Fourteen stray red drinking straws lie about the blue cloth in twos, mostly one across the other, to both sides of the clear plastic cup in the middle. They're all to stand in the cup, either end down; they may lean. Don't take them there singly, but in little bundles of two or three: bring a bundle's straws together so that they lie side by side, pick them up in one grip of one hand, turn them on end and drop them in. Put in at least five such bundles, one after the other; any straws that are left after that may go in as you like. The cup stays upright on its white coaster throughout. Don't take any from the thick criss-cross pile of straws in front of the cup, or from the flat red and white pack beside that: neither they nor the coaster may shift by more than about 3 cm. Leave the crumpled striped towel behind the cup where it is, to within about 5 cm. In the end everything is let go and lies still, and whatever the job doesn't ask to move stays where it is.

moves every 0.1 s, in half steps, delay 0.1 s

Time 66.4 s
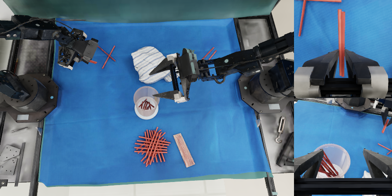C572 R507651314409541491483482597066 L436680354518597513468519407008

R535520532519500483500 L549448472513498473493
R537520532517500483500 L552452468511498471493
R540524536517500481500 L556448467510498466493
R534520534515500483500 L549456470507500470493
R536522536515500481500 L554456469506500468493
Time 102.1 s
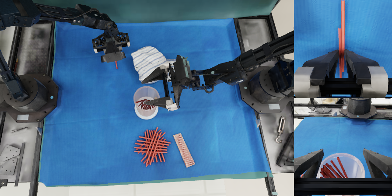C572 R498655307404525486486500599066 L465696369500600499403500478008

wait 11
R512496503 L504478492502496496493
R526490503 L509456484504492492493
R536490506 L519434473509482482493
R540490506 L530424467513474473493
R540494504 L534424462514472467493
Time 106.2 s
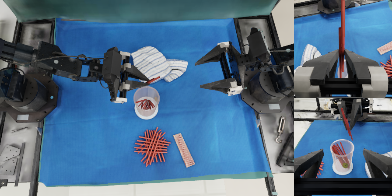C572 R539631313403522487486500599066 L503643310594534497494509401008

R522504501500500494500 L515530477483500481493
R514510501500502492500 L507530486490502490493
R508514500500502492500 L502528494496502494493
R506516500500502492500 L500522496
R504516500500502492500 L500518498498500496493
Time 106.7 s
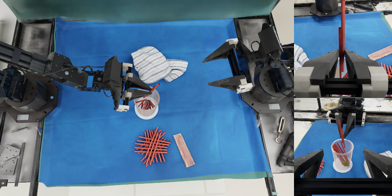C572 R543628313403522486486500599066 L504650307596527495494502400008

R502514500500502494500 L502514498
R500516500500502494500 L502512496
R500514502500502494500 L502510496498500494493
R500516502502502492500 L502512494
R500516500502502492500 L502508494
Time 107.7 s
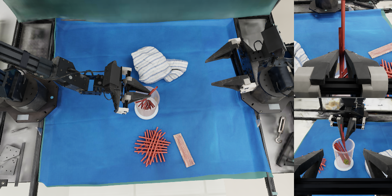C572 R545629313404523485485500599066 L504655306597526495495500400008

R498508500 L502496498
R498504500 L504494498
R500506500 L502496498
R500504500 L502496498
hold
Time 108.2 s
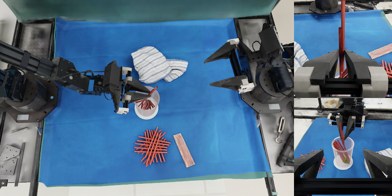C572 R544629313404524486485500599066 L504655306597525495495501400008

hold
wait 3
R500500500500500500500 L502496500498500500523
L502498500500500500523
L500498498500500500517
hold
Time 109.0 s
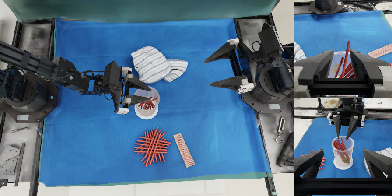C572 R544630313404524486486500599066 L504655306597525495494500400029

hold
hold
hold
L468468502500502500539
L436438507500500500539
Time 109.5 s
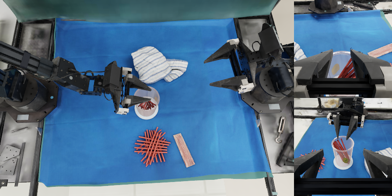C572 R544630313404524486486500599066 L503653306597525494494500400043

L416418508500500500525
L411416510500498502507
L418416508
L424414508
L452450506
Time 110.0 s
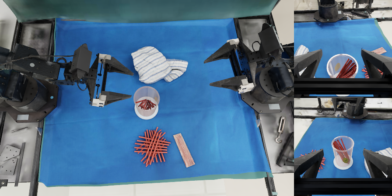C572 R544630313404524486486500599066 L486631307597523494494500400067

L478488501
L496508500
L500510502
L502510502
L502510500
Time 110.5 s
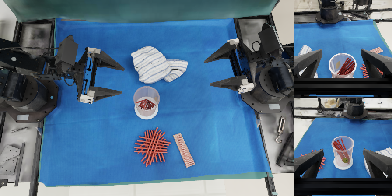C572 R544630313404524486486500599066 L483628307597524494494500400067

L502510500
L502508502
L500504500
hold
hold
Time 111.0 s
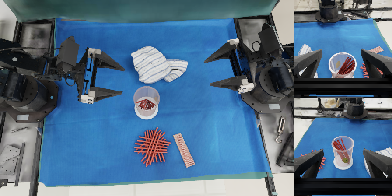C572 R544630313404524486486500599066 L483629307597525494494500400067

hold
hold
hold
hold
hold
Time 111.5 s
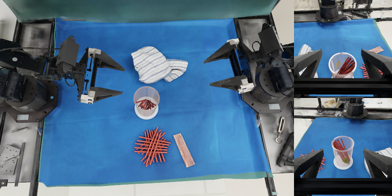C572 R544630313404524486486500599066 L483629307597525494494500400067

hold
hold
hold
hold
hold
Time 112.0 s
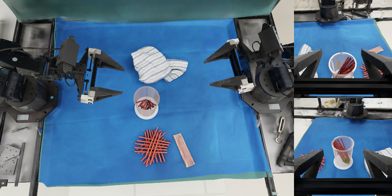C572 R544630313404524486486500599066 L483629307597525494494500400067

done
